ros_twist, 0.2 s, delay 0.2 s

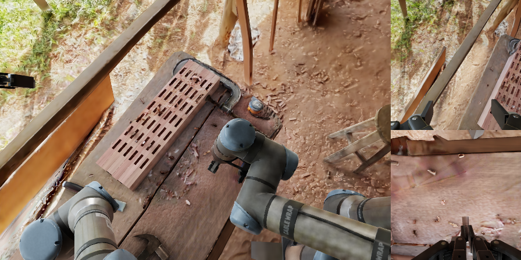R 294 -73 125, 8 7 -99, -89 46 -4, 8. L 371 467 413, 45 -1 -89, 2 -100 2, 88. Camera 41 0 1004, 37 1 -93, 7 -100 2

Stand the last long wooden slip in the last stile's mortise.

right_twist: {linear: {x: 0.000, y: -0.002, z: -0.002}, angular: {x: -0.02, y: 0.02, z: 0.01}}
right_gripper: {position: 0.000}
left_twist: {linear: {x: 0.000, y: 0.000, z: 0.000}, angular: {x: 0.00, y: 0.00, z: 0.00}}
left_gripper: {position: 0.088}
